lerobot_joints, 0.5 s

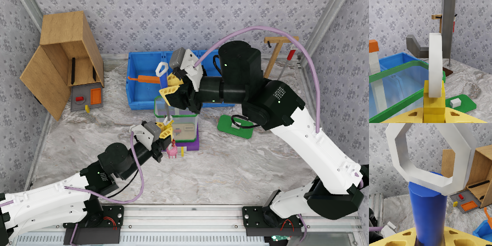R joints 49 81 104 -41 -26 -9, 203 39 471, 23 93 -27, 97 -23 2, 16. L joints -61 49 23 26 -16 0, 206 46 273, 73 -69 0, -69 -73 0, 12. Camera -153 -5 943, 49 0 -87, 0 -100 0
{"right_j1.pos": 49.0, "right_j2.pos": 80.5, "right_j3.pos": 104.1, "right_j4.pos": -40.6, "right_j5.pos": -25.6, "right_j6.pos": -9.3, "right_grip.pos": 17, "left_j1.pos": -60.6, "left_j2.pos": 48.9, "left_j3.pos": 23.4, "left_j4.pos": 26.1, "left_j5.pos": -16.0, "left_j6.pos": -0.2, "left_grip.pos": 12}

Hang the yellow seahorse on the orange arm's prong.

{"right_j1.pos": 49.0, "right_j2.pos": 80.5, "right_j3.pos": 104.1, "right_j4.pos": -40.6, "right_j5.pos": -25.5, "right_j6.pos": -9.5, "right_grip.pos": 0, "left_j1.pos": -60.7, "left_j2.pos": 48.9, "left_j3.pos": 24.9, "left_j4.pos": 26.3, "left_j5.pos": -15.8, "left_j6.pos": 0.3, "left_grip.pos": 6}
